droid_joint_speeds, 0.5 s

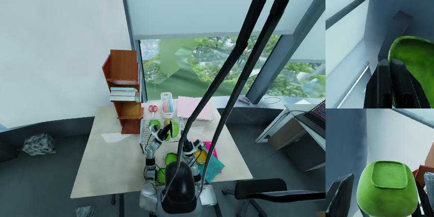R joints -25 -3 9 -34 81 0 9, 274 -61 366, 49 25 83, 86 -1 -50, 69. L joints -53 3 11 4 -91 38 -24, 339 11 377, 27 -53 80, -81 33 49, 2. Camera -115 66 1021, 67 -3 -74, -6 -100 -1

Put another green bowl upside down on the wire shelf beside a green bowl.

[0.00, -0.01, 0.01, 0.00, 0.00, -0.01, 0.00, 0.18, -0.01, 0.02, 0.00, 0.01, -0.01, 0.00, 0.00, 1.00]
